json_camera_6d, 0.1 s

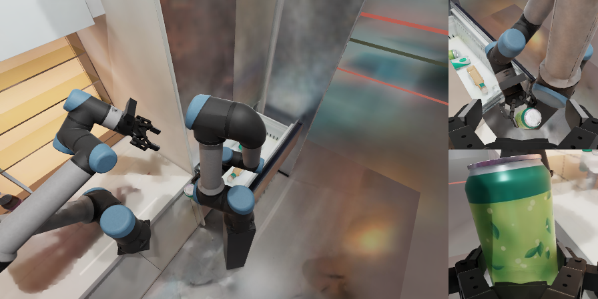R -155 229 1124, -71 70 -7, -63 -59 51, 66. L -252 -37 830, 71 39 58, 18 70 -69, 84. Camera 1381, 0 -62 -78
{"right": {"position": [-0.155, 0.229, 1.124], "rotation": [-0.317, -0.407, -0.856, -0.627, -0.587, 0.512], "gripper": 0.066}, "left": {"position": [-0.252, -0.037, 0.830], "rotation": [0.682, -0.593, -0.428, 0.177, 0.701, -0.690], "gripper": 0.084}}

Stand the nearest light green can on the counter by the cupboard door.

{"right": {"position": [-0.155, 0.229, 1.124], "rotation": [-0.317, -0.406, -0.857, -0.627, -0.588, 0.511], "gripper": 0.026}, "left": {"position": [-0.236, -0.025, 0.863], "rotation": [0.714, -0.500, -0.491, 0.070, 0.748, -0.659], "gripper": 0.084}}
